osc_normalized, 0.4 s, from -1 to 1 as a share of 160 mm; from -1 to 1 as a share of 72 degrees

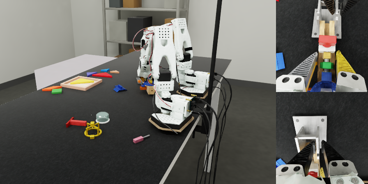R 192 -220 50, 1 1 -100, -85 -53 -1, 4. L 165 -133 36, 41 -56 -72, -83 -56 -4, 25. Camera -224 738 340, 42 -84 -35, -89 -45 0

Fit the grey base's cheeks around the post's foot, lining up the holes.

[-0.036, 0.058, 0.003, 0.001, 0.002, 0.033, 1.00, 0.005, 0.003, -0.001, -0.004, -0.003, 0.000, 1.00]
